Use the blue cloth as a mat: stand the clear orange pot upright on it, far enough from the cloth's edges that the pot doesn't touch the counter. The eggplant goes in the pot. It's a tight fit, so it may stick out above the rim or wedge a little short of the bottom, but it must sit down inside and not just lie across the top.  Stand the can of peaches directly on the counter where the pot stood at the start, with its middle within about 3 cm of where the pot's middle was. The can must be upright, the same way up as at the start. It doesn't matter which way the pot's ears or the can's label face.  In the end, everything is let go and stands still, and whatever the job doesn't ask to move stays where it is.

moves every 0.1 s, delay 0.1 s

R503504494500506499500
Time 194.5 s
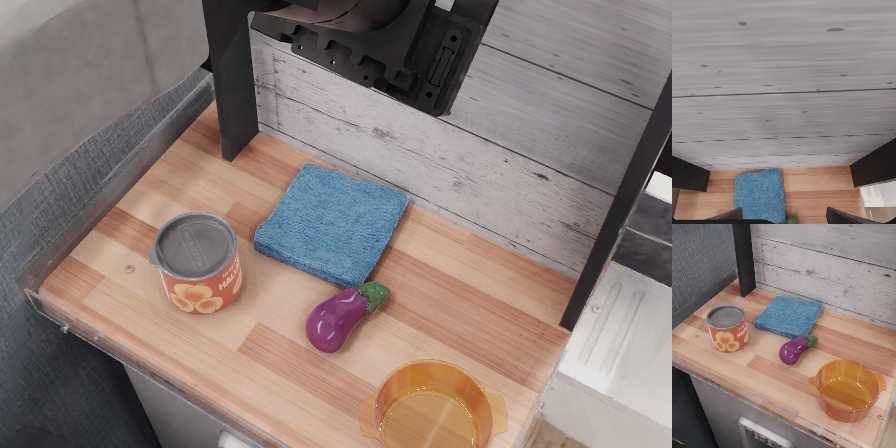C555 R510591344541567562583501445073

R506509488501511498500
R505522476500518497491
R502537465499522497491
R498552455496526498487
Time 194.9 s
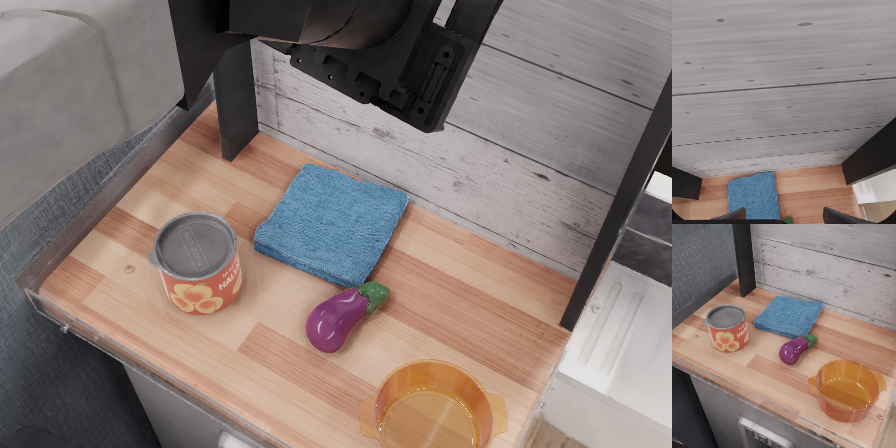C555 R511593340548564560578499438063

R497558450496528498494
R497558448497528497485
R497558448497528496500
R498551457498525496487
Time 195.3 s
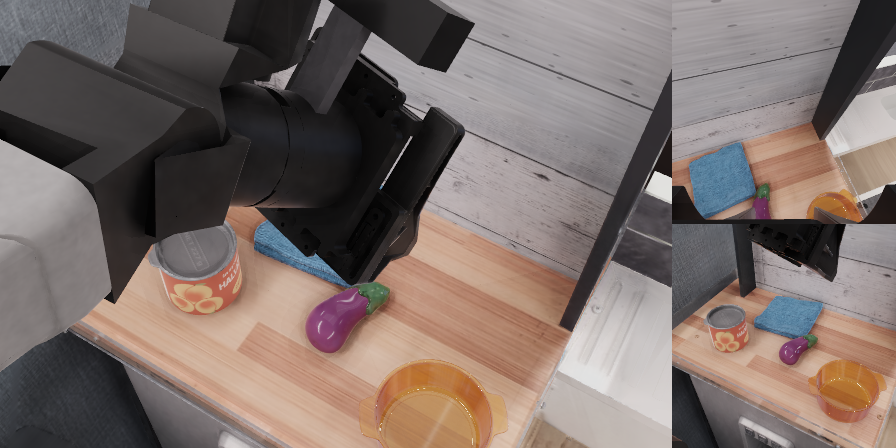C555 R507610324562565544562494421044

R499546466499521497500
R500539481499511499492
R499535491498502500500
R500527496498501501500
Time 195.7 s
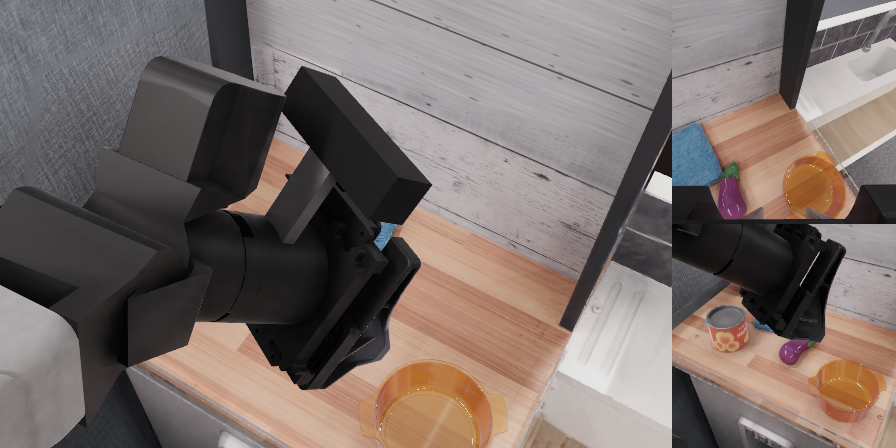C555 R506623315569565531548490413035

R502521495498502501500
R501516496
R500516495497502501500
R499516493496502502500
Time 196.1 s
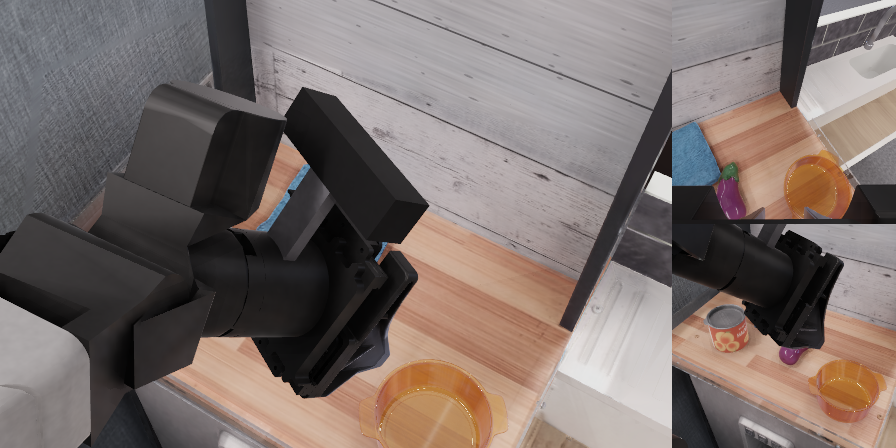C555 R506625315570563532548491413034

R498517492496502502500
R498517492495501502500
R498517492495502502500
R499514493496501502500
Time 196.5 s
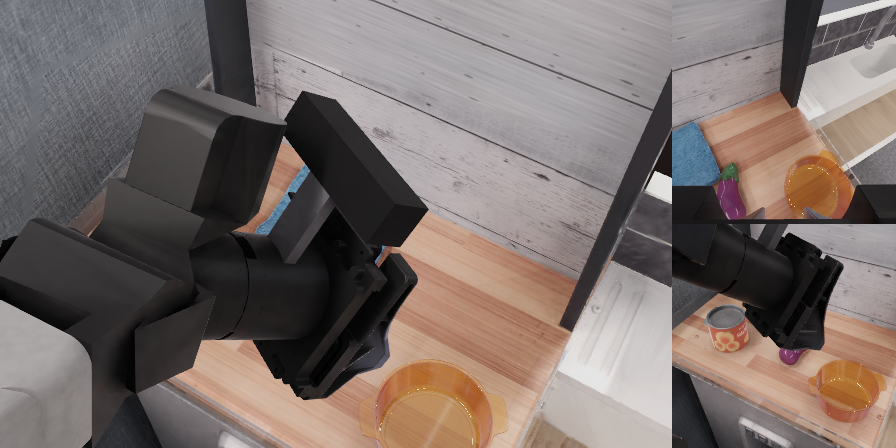C555 R506626315570564532548491413034

R500508495
R500502498
hold
hold
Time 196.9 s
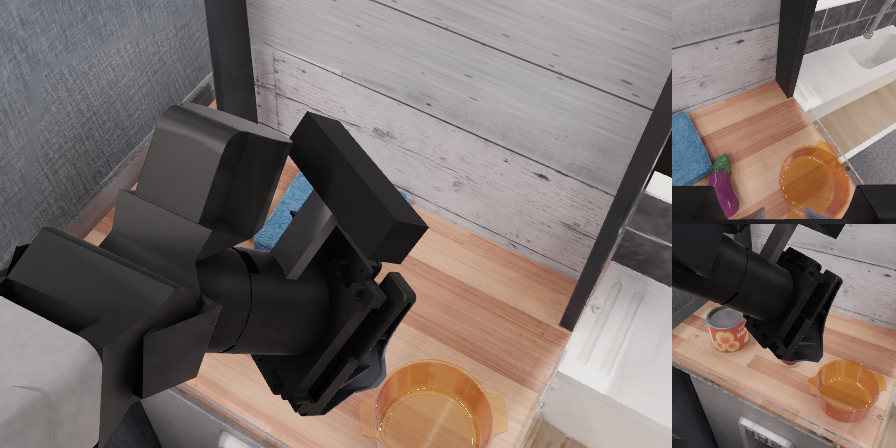C555 R506629313569566529547489413034

hold
R508501511503498499500
R515503521505495498500
R524516525505495497500
R528528526504494497500
R522532519502495498500
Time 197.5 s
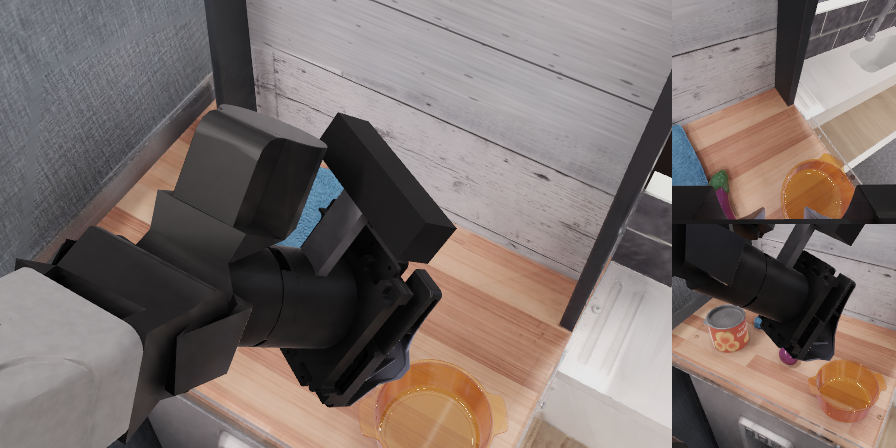C555 R511633316570565529546490412034

R515528515501495499500
R509515512502496498500
R507509507502498498500
R504503504
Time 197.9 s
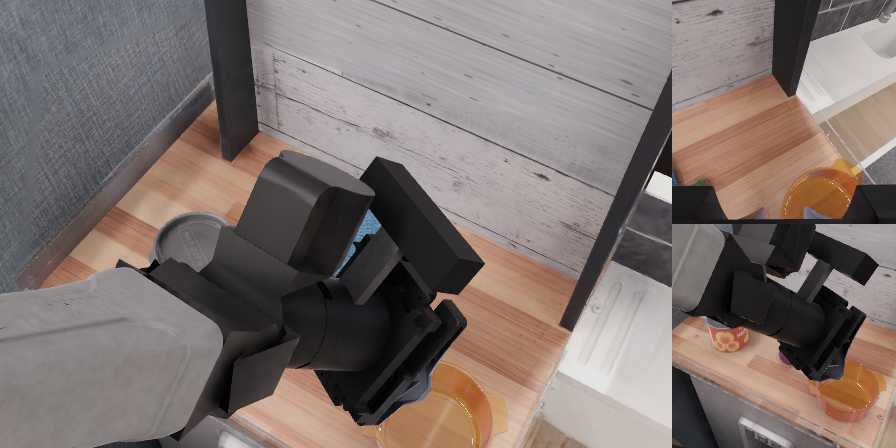C555 R515644318569566528545489412034

R502502503
R501501503
R500501502
R499502501498498501500
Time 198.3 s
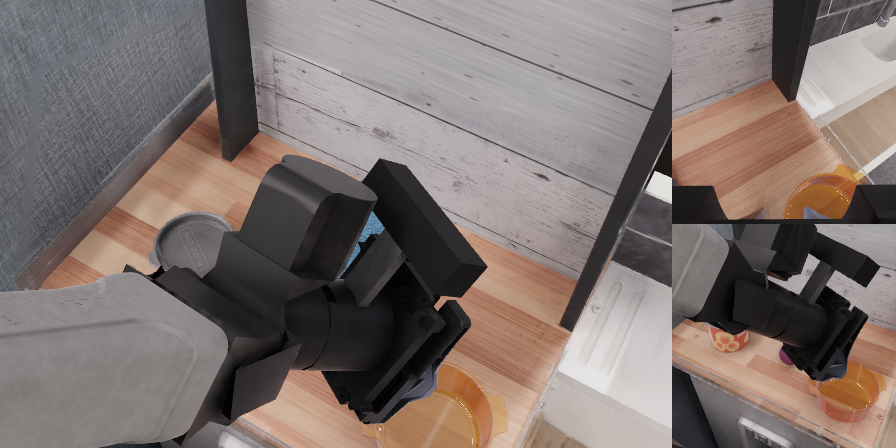C555 R516644318571565529545491411034

R499502500498498501500
R499502500498498501500
hold
hold
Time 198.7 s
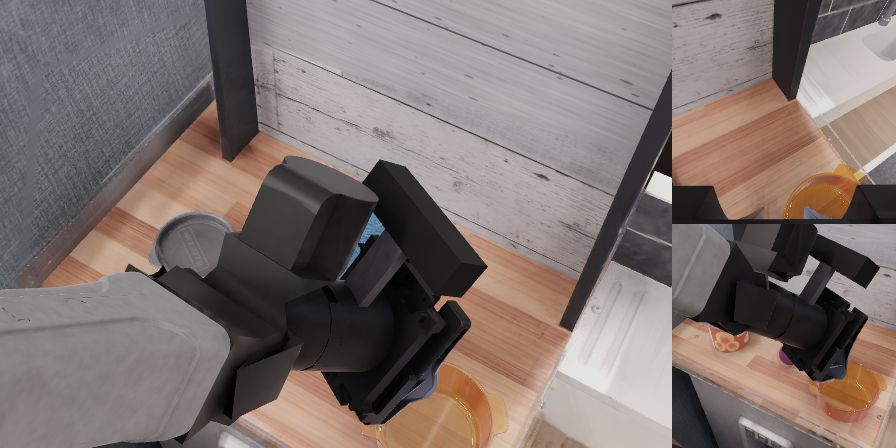C555 R516645318570565528545490411034

hold
hold
hold
R500499500500500500467
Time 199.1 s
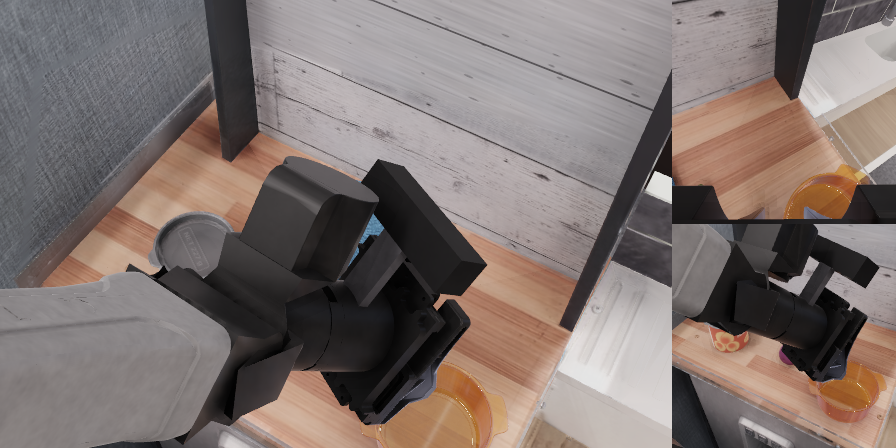C555 R516645318570566529547490412034

R500499500500500500467
R500499500500500500480
hold
hold
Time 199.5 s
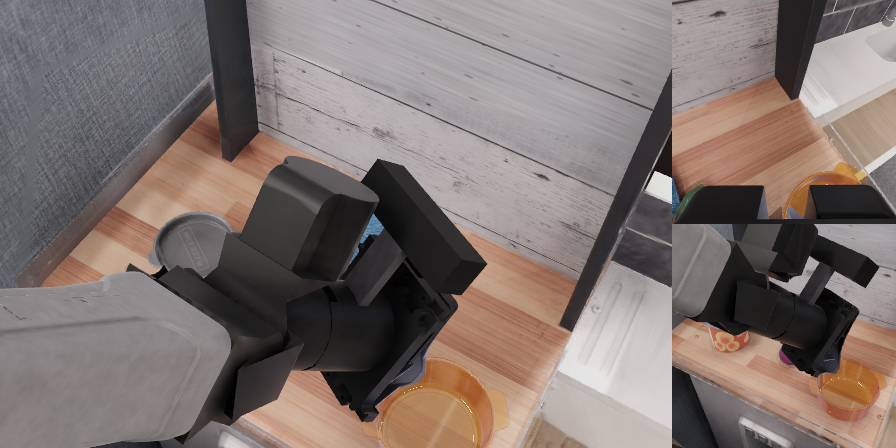C555 R516645318570566529547489412004

hold
R496496498498498502497
R492492496495496504497
R490475504496491503497
R490458514499487501497
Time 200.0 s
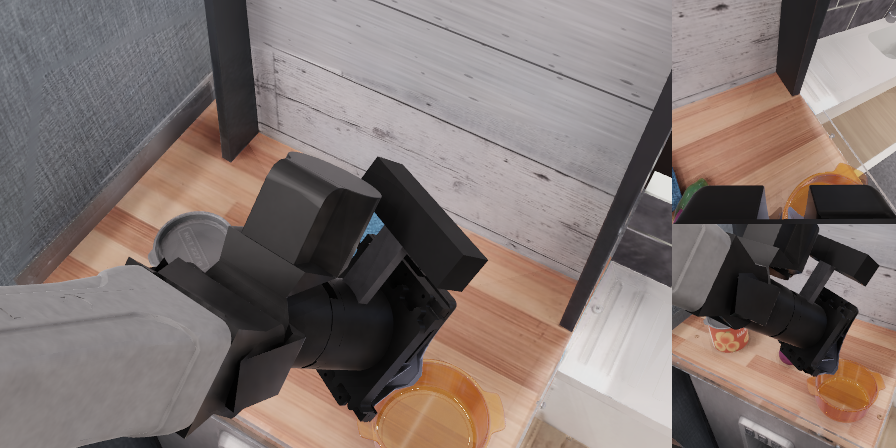C555 R515644318567568528549488413004

R486455538504486497497
R479463556505486496497
R464482568503480498497
R460495568500478500497
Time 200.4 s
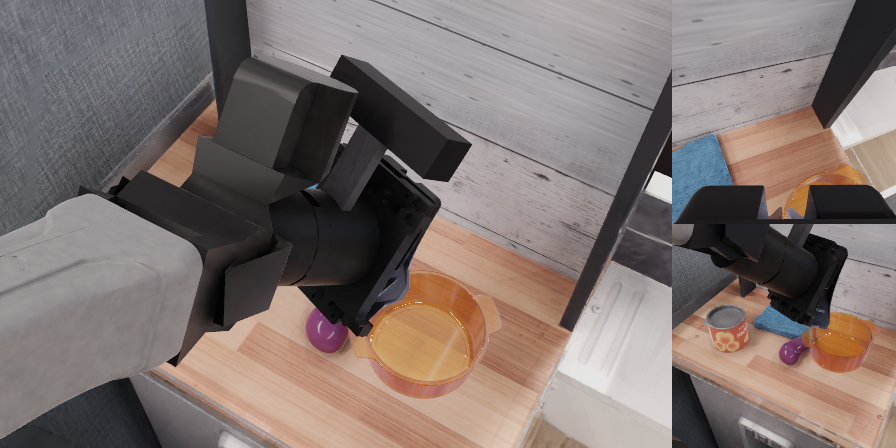C555 R511631331563565542562490423004

R461498567500479500497
R462493572502479499497
R467495570505481499497
R472499564507483498497
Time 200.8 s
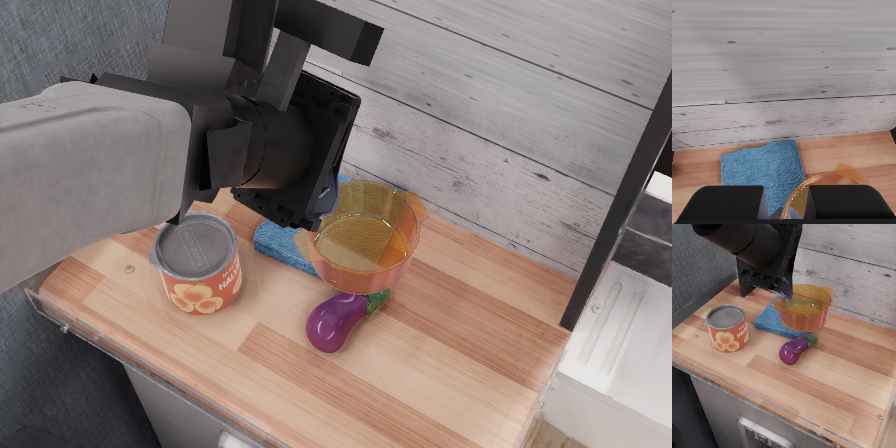C555 R499632352550569552579488440004

R485508542507492498497
R494513526506499498497
R497511515505500498497
R497509510504500498497
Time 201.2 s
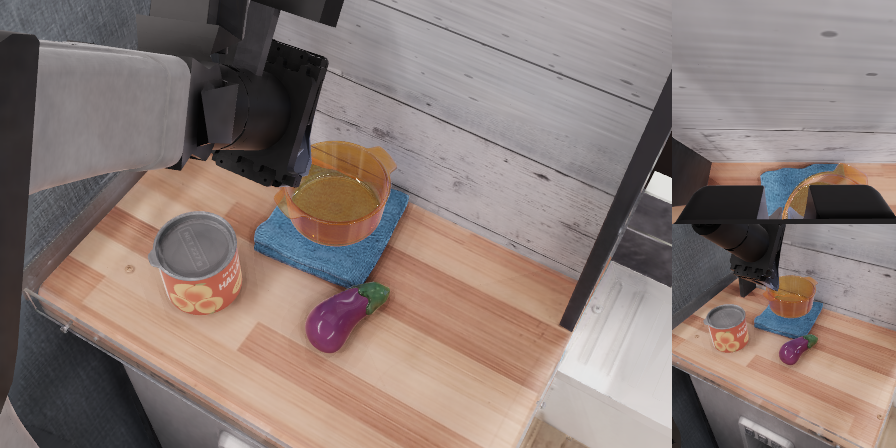C555 R494637362545569557584489447004

R496505507504500498497
R496504504503500498497
R497505502
R497505501
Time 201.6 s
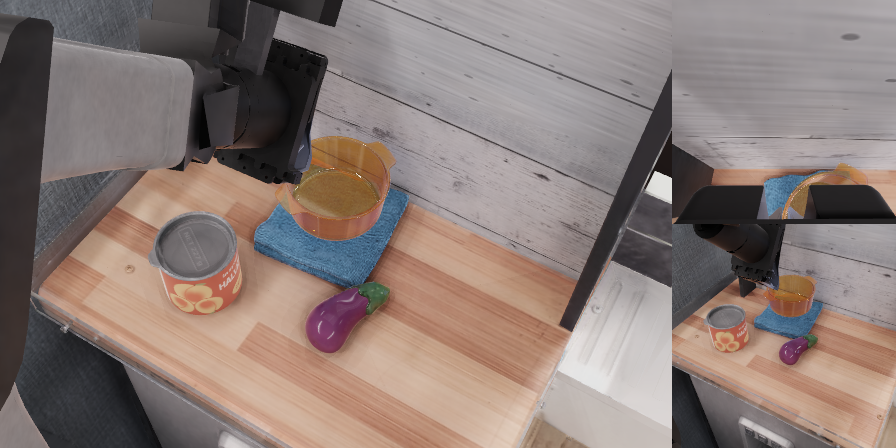C555 R494637364545567559584490447004

R497505501
R497505501
R498504501
hold
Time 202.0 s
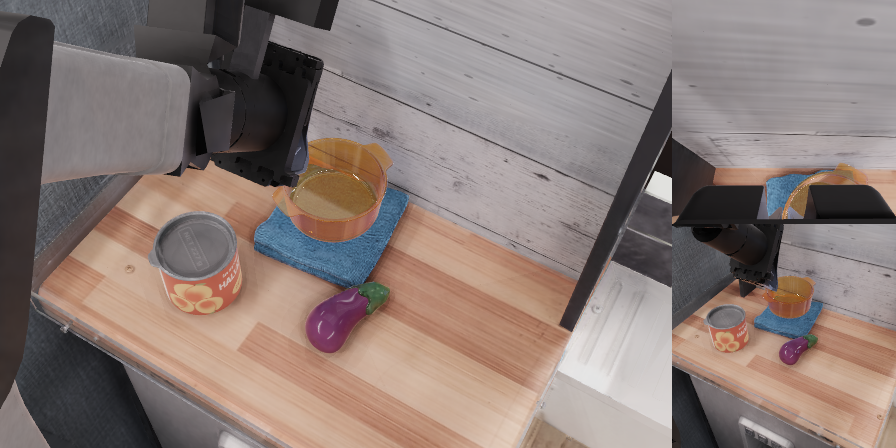C555 R494638364545567559585489448004

hold
hold
hold
hold
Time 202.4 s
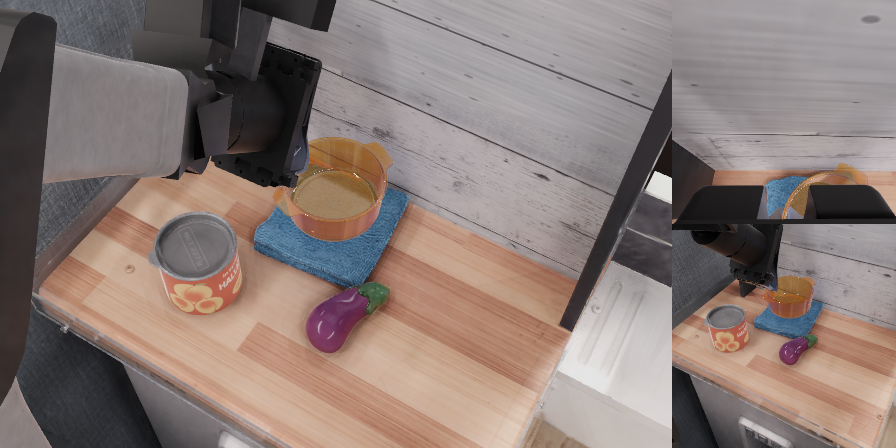C555 R494638364546565560584489447004

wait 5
R498506500501499501497
R498510502501499502497
R498513501
R499511501500500501497
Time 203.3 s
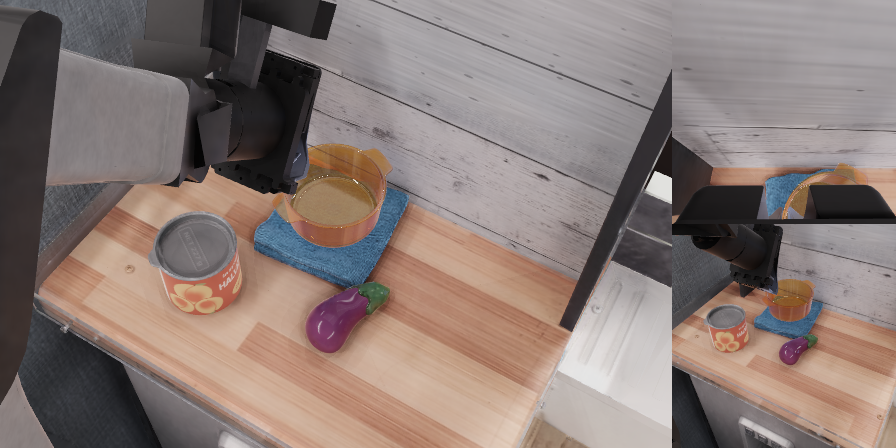C555 R494641364546566559584488447004

R500505502
R500500504
R500500503
R500500502
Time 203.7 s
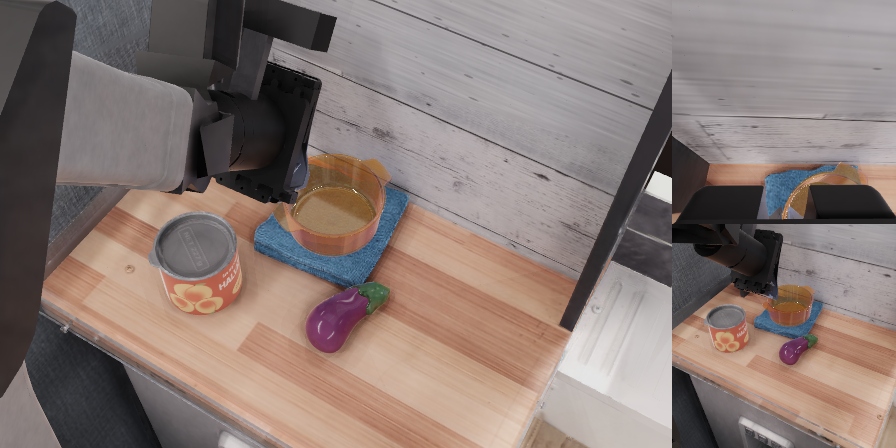C555 R494643363546566559584488447004

hold
hold
R499500501501500501528
R499500501501500501528
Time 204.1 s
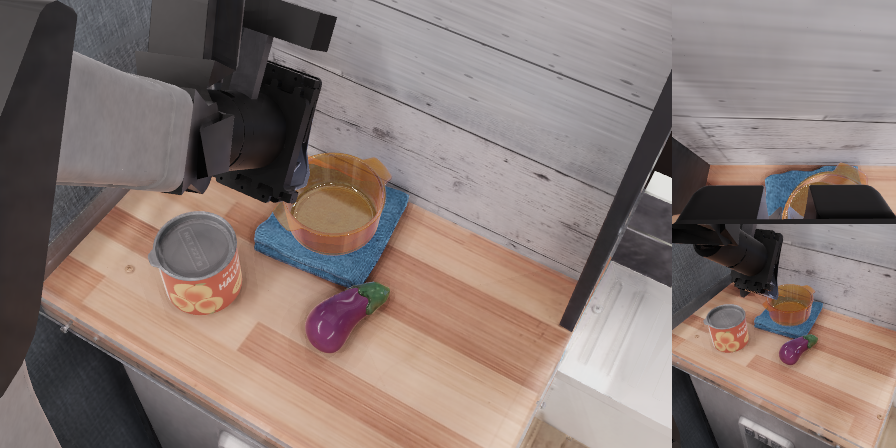C555 R494643364546566559584489447005

R499500501500500501524
hold
hold
hold
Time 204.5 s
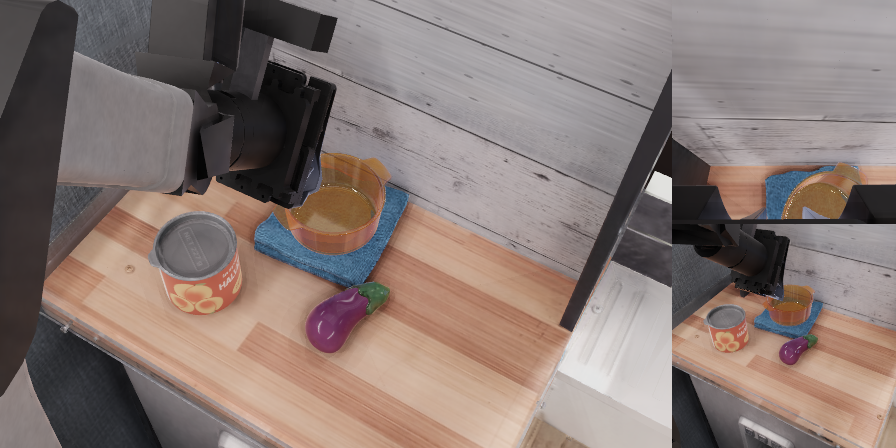C555 R494643364546566559584489446031

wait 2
R497495496497497501500
R495491493494496502500
R490475485493494504507
R487457481495492504507
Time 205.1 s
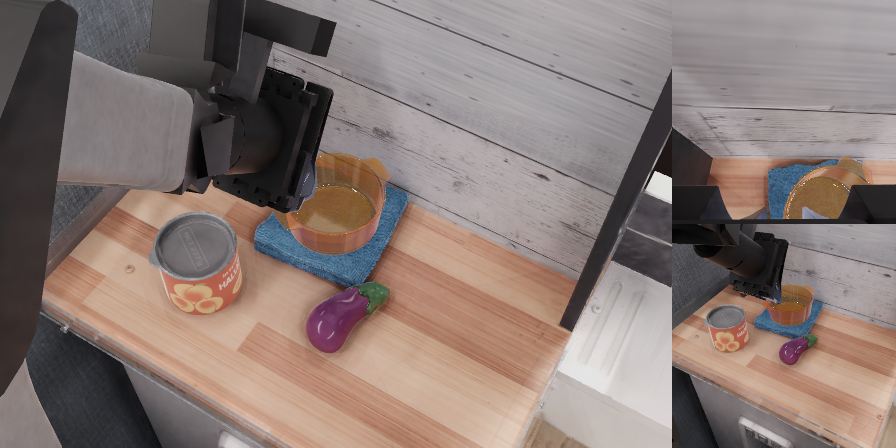C555 R492644362543570557585489449032

R476452464498491506517
R466459449498491508512
R458476432495490508518
R452496420489488508509
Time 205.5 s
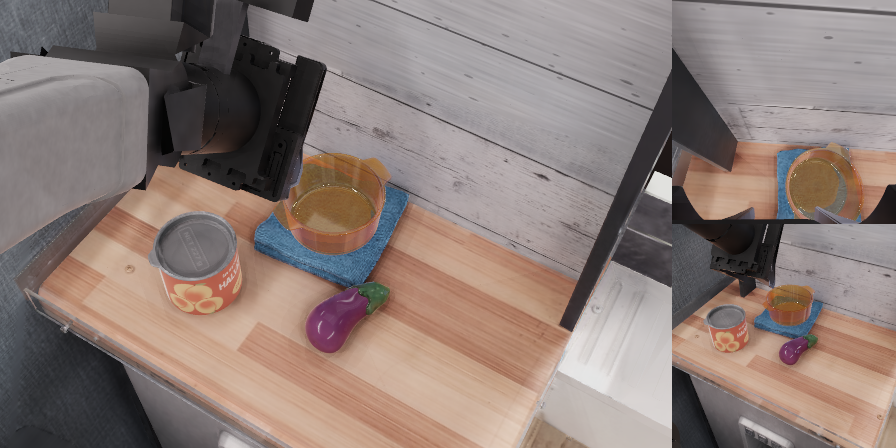C555 R486628355536569563589496454053

R457504424488489507515
R463503433490491506507
R476506454494494504511
R484511470497496502506
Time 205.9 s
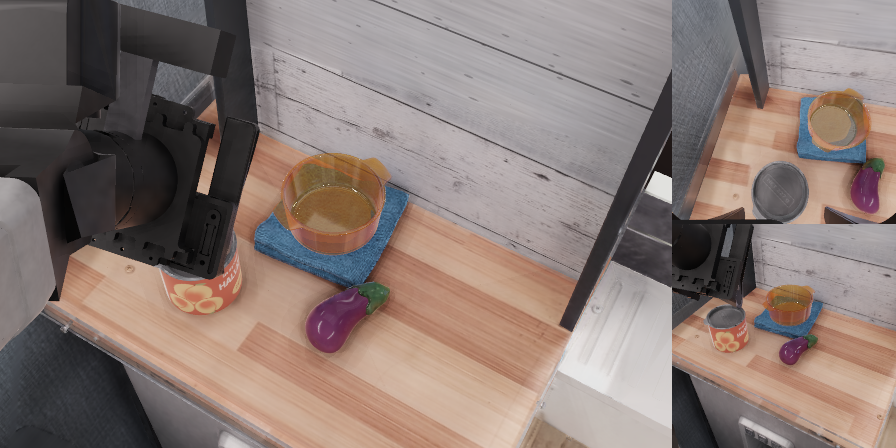C555 R472625336523574563594500466069

R495516482496498500500
R500516488496499498500
R502508493498499498500
R502504496
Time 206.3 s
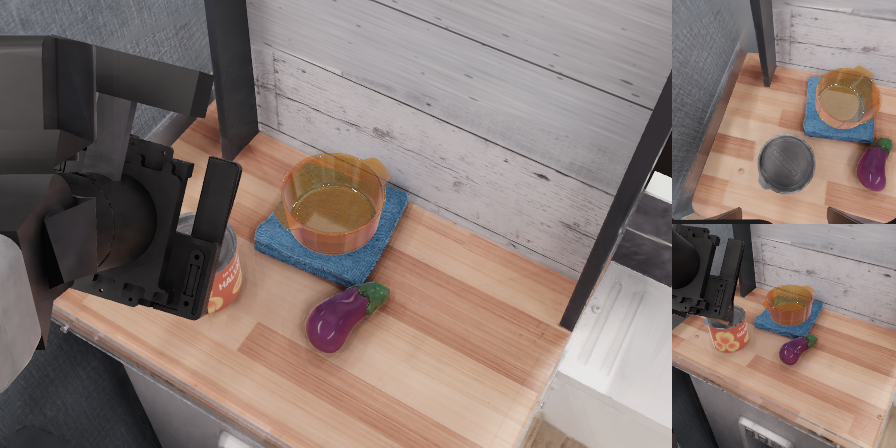C555 R470629332521576561595500468074

R502502497
R502502497
R502501497
R502502497
R502501498
R502499499
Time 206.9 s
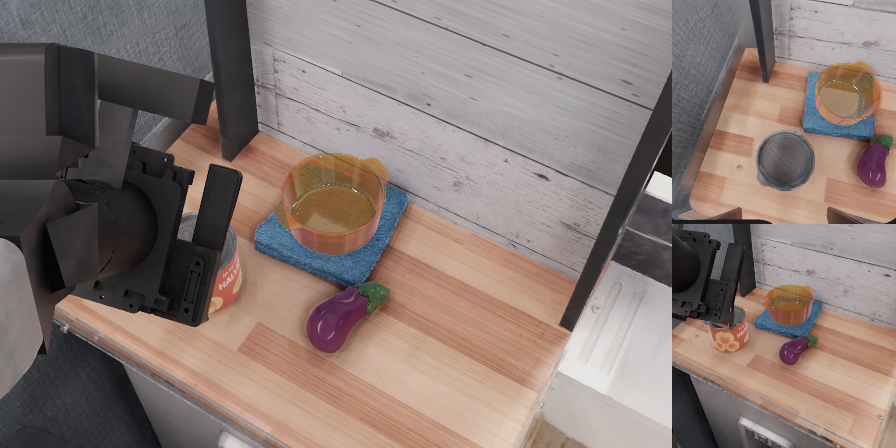C555 R470630331521577560595499468074

R501497500
R501497501
hold
hold
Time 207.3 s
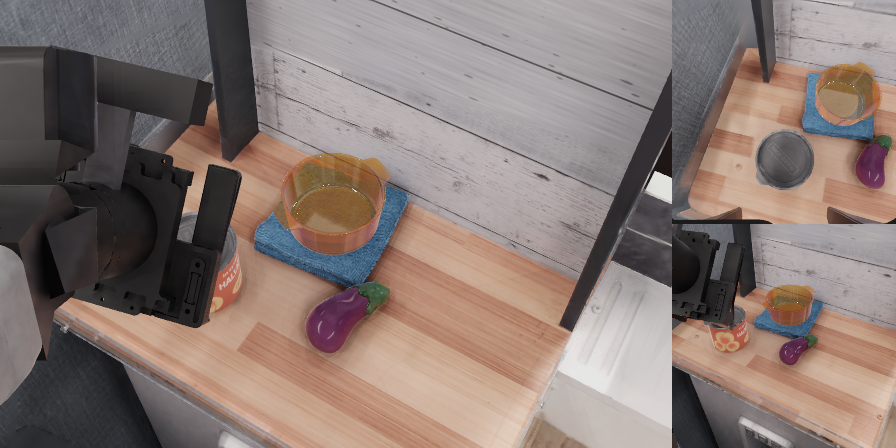C555 R470630331521576561595499469074

hold
R499503512503498500500
R499506524506496500500
R503519535505497500500
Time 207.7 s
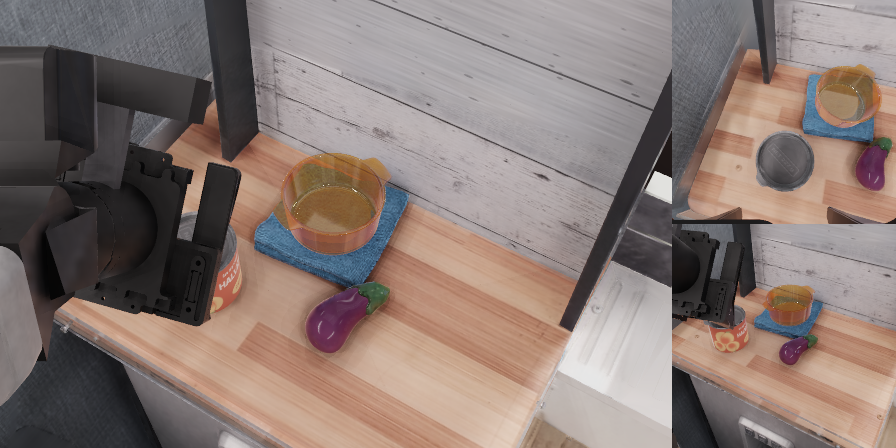C555 R470630332521575562595499470074

R508529541504498500500
R510531536502500500500
R508525530503500500500
R507514522503502500500
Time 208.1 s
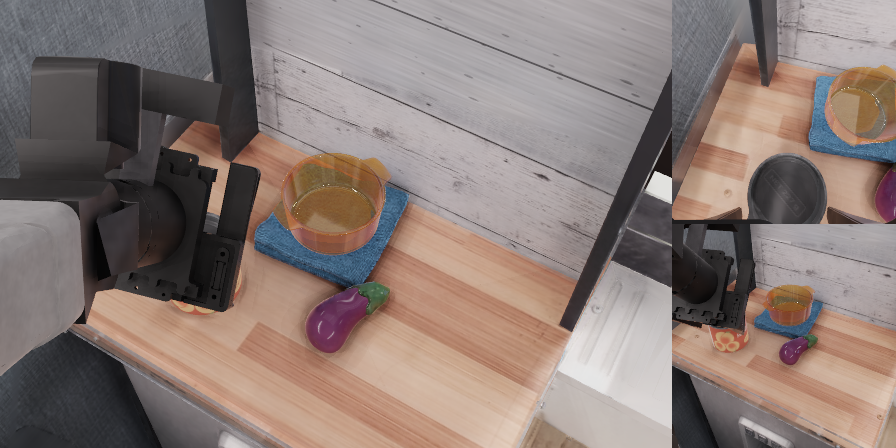C555 R472641339520577560596497471074

R507510515503503500500
R505506509502503500500
R504504505
R503504503
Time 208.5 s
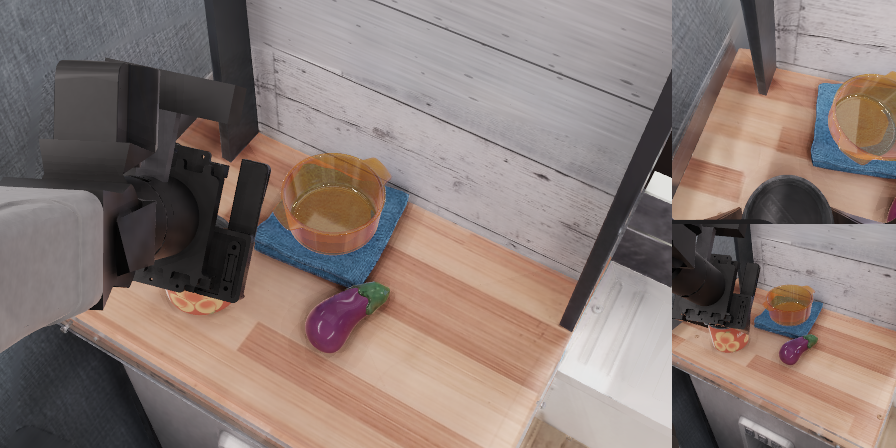C555 R473643343521576562596498470074

R502504502
R502504501
R502505500
R502504500
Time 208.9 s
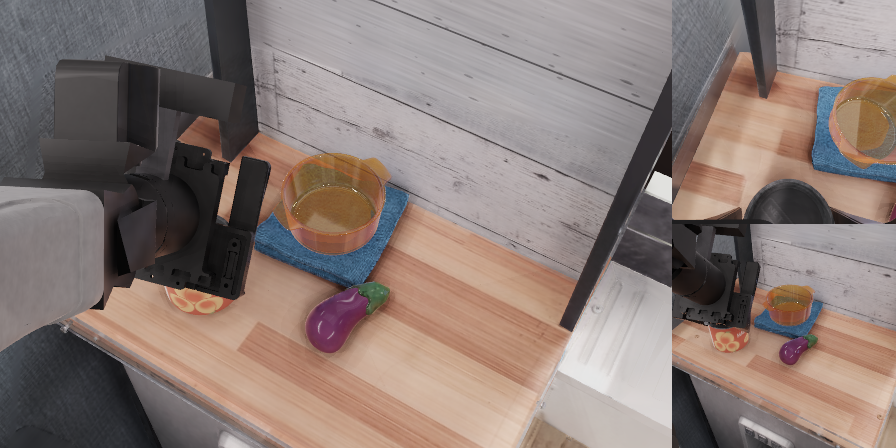C555 R473643344521575562595498470074

R502502500
hold
hold
hold
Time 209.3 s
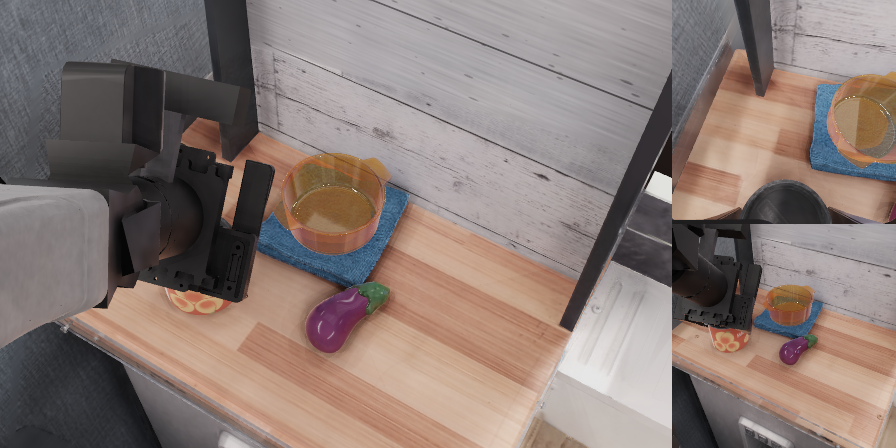C555 R474644343521576562595498470074

hold
R499500500500501501460
R499500500500501501460
R500500500500501500460
R500500500500500500460
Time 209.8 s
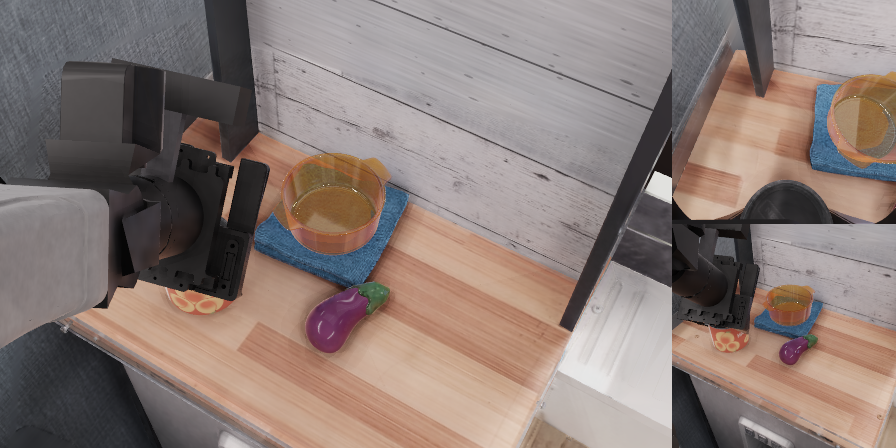C555 R474644344521576562595498469061

R500500500500500500460
R500500500500500500460
R502495494497502500490
R504489488494505500490
R510473483495508500490
